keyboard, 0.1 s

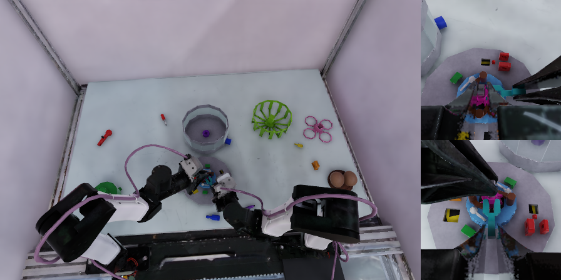R 0 860 298, -50 24 83, 85 -1 52, 8. L -31 838 339, 81 26 53, 55 1 -84, 8. Camera 923, -1 87 49, 100 1 0

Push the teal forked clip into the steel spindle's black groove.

R> d3 r4 s3 x8 L> a1 w1 x8
